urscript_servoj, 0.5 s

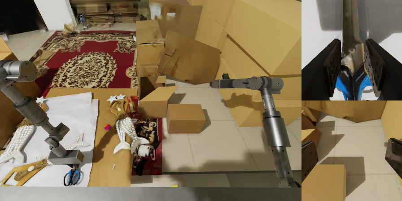R joints 117 -98 -66 -89 10 64 -5, 736 -403 408, 76 1 -65, 3 -100 2, 78. L joints 6 83 -119 83 -70 -4 64, 393 453 48, 0 0 -100, 7 -100 0, 25. Torso joints 22. Base. Camera 83 1 956, 68 -1 -73, 0 -100 1
servoj([2.0353, -1.7180, -1.1487, -1.5494, 0.1786, 1.1181, -0.0924]) # right
rq_move(0) # right
servoj([0.1038, 1.4538, -2.0692, 1.4540, -1.2266, -0.0666, 1.1142]) # left
rq_move(175) # left
set_torso([0.022])
set_base([0.000, 0.000, 0.0000])

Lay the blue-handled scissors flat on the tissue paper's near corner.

servoj([0.1285, 1.4826, -2.0535, 1.4124, -1.2338, -0.0495, 1.1112]) # left
rq_move(239) # left
set_base([0.000, 0.000, -0.0001])
